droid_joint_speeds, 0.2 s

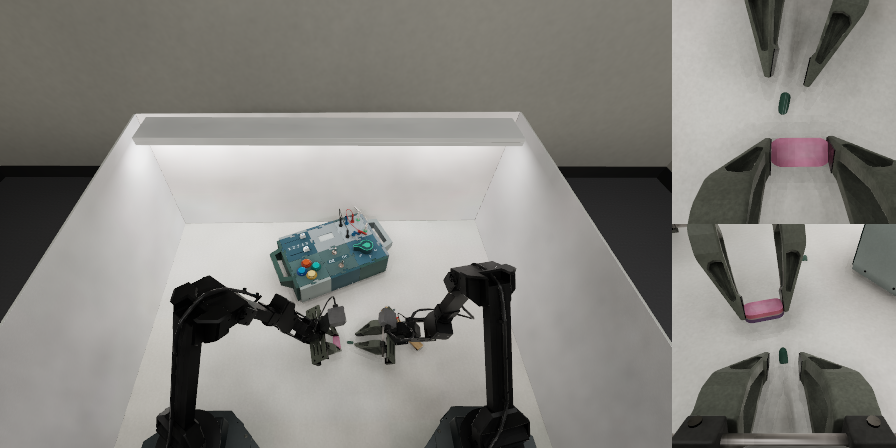R joints 8 38 45 -75 -57 7, 279 -62 27, 10 86 -50, 99 -12 -1, 23. L joints -35 24 41 87 -25 -46, 266 8 41, 8 -57 -82, -99 -16 1, 36. Camera -127 18 975, 67 -1 -74, -1 -100 1

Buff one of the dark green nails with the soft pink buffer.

[0.00, 0.00, 0.00, 0.00, 0.00, 0.00, 0.66, -0.01, 0.00, 0.03, -0.07, 0.01, 0.06, 0.99]
